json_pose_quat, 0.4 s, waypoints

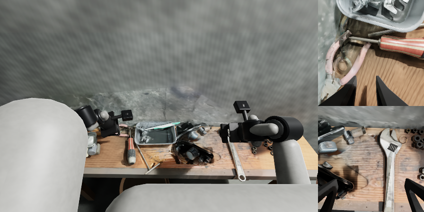R 418 -222 155, 53 3 -85, 3 -100 -1, 89. L 482 257 79, 22 -22 -95, -94 -30 -14, 26. Base. Camera 64 60 671, 70 1 -71, 0 -100 -1
{"right": {"position": [0.418, -0.222, 0.155], "rotation": [0.009, -0.961, -0.015, -0.274], "gripper": 0.089}, "left": {"position": [0.482, 0.257, 0.079], "rotation": [0.025, 0.792, -0.590, 0.155], "gripper": 0.026}, "base": [0.000, 0.000, 0.000]}

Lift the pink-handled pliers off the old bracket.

{"left": {"position": [0.503, 0.256, 0.051], "rotation": [0.036, 0.655, -0.749, 0.095]}}
